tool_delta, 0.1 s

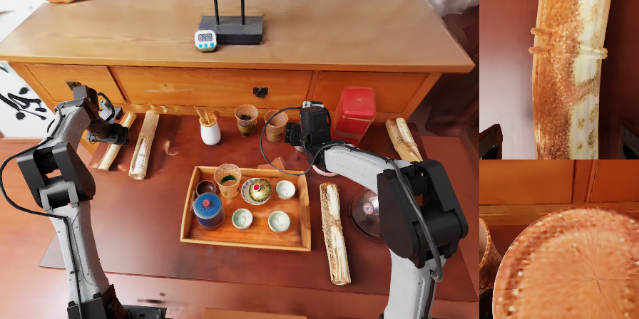R 193 621 539, 7 55 83, 100 0 -9, 84. L -475 695 566, -9 94 34, 99 13 -9, 81. Camera 698, -2 83 56, 100 3 0

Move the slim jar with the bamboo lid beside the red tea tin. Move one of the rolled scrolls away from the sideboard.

R502505503501500499491 L501503501500500500491
